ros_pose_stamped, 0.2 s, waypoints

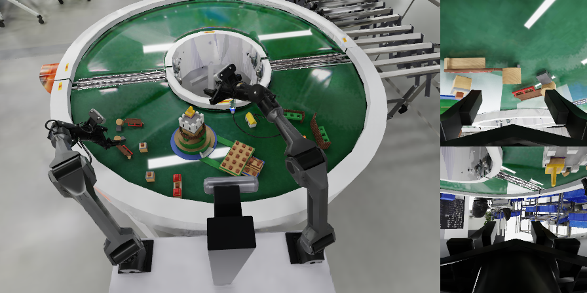R 526 12 293, 63 67 -38, -74 67 -6, 53. L 473 459 74, 47 -42 -77, 72 70 6, 85. Camera -181 28 920, 57 -4 -82, -5 -100 1
right_pose: {position: {x: 0.5258, y: 0.0122, z: 0.2935}, orientation: {x: -0.356, y: 0.752, z: 0.202, w: 0.518}}
right_gripper: {position: 0.0533}
left_pose: {position: {x: 0.4728, y: 0.4585, z: 0.0741}, orientation: {x: 0.376, y: 0.864, z: -0.105, w: 0.320}}
left_gripper: {position: 0.0848}

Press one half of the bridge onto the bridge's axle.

right_pose: {position: {x: 0.5345, y: -0.0266, z: 0.2913}, orientation: {x: -0.335, y: 0.768, z: 0.177, w: 0.517}}
right_gripper: {position: 0.0537}
left_pose: {position: {x: 0.4728, y: 0.4586, z: 0.0739}, orientation: {x: 0.375, y: 0.864, z: -0.105, w: 0.319}}
left_gripper: {position: 0.0854}
